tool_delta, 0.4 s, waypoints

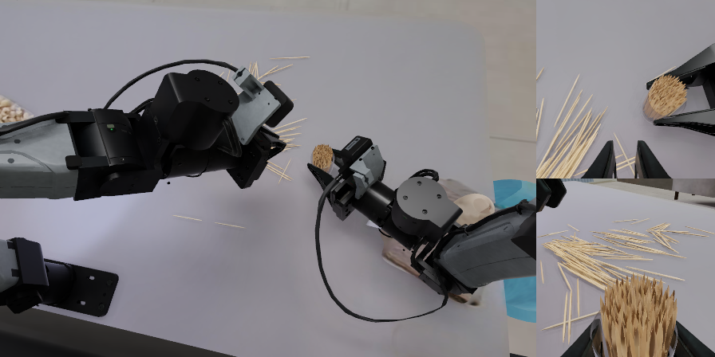R 44 512 227, -69 17 71, 72 0 70, 38. L -32 442 231, 62 68 39, 59 -8 -80, 15. Camera 550, -9 93 36, 100 10 0

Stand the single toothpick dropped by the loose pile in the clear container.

R496502476500503500493 L497498512514466477505
